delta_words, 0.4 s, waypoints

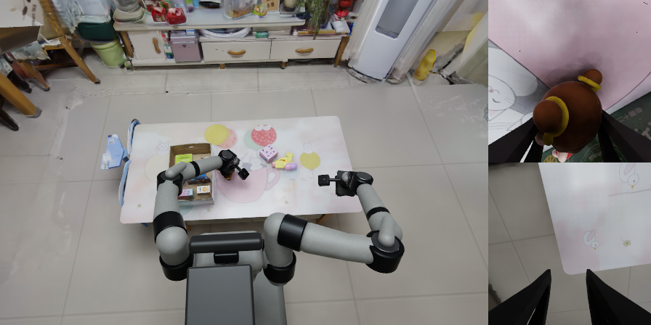R 395 1098 426, 0 100 1, 11 -1 99, 35. L -99 1265 599, -22 98 -1, -58 -14 -81, 48. Camera 1296, -1 89 46, 100 1 0

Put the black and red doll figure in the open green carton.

R right 0 tipaway 0 open 1 L left 11 up 106 near 4 tipaway 1 cw 3 close 5
